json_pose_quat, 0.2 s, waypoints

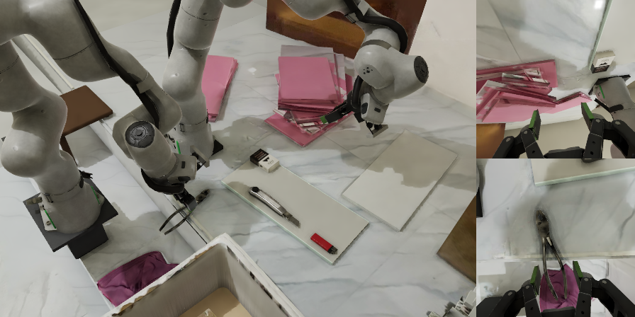R 220 33 63, -3 27 -96, 100 6 -1, 59. L 327 544 194, -64 -5 -77, 7 -100 0, 73. Camera 879 -331 970, -54 47 -70, 66 75 0
{"right": {"position": [0.220, 0.033, 0.063], "rotation": [0.103, -0.680, -0.720, -0.090], "gripper": 0.059}, "left": {"position": [0.327, 0.544, 0.194], "rotation": [0.013, 0.939, 0.031, -0.342], "gripper": 0.073}}

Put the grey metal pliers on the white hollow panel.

{"right": {"position": [0.216, 0.033, 0.052], "rotation": [0.103, -0.674, -0.725, -0.092], "gripper": 0.058}}
